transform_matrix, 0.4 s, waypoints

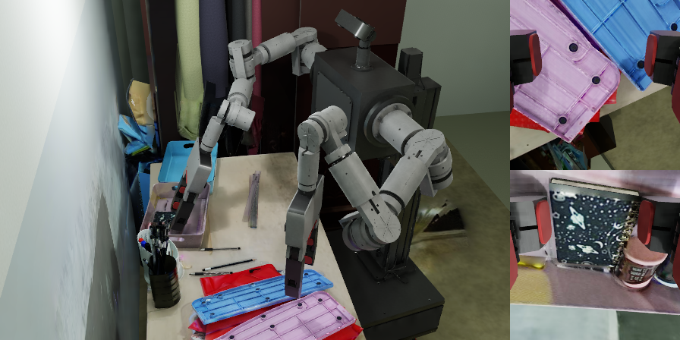R 608 -110 26, 38 -9 -92, 24 97 1, 89. L 383 431 172, 0 -1 -100, -69 -72 1, 106. Camera 874 1408 1261, -29 -77 -56, -94 35 0
right matrix: -0.891 0.242 0.384 0.608 0.226 0.970 -0.089 -0.110 -0.394 0.007 -0.919 0.026; gripper: 0.089
left matrix: 0.724 -0.690 -0.002 0.383 -0.690 -0.724 -0.013 0.431 0.007 0.011 -1.000 0.172; gripper: 0.106

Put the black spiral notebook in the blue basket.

right matrix: -0.890 0.241 0.388 0.607 0.225 0.970 -0.087 -0.116 -0.397 0.010 -0.918 0.023; gripper: 0.070
left matrix: 0.723 -0.691 -0.002 0.383 -0.691 -0.723 -0.013 0.430 0.007 0.011 -1.000 0.172
